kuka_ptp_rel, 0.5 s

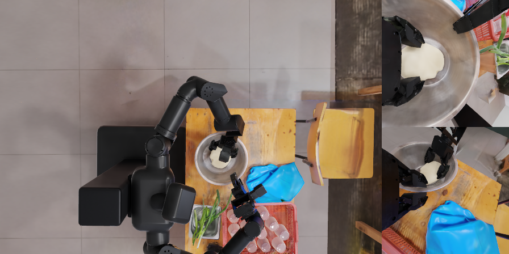R joints -62 -28 62 -89 -136 70 -54, 377 36 93, -4 47 -88, 56 -72 -40, 16. L joints 76 119 44 -118 34 11 -38, 303 149 15, -16 -49 -86, -95 31 0, 76. Camera 133 337 1996, 0 -2 -100, 100 1 0

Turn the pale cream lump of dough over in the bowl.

R: GRIP(6.4)
L: PTP_REL {A1 -0.97, A2 2.28, A3 -0.23, A4 -2.87, A5 -0.08, A6 6.95, A7 2.17}
L: GRIP(72.6)
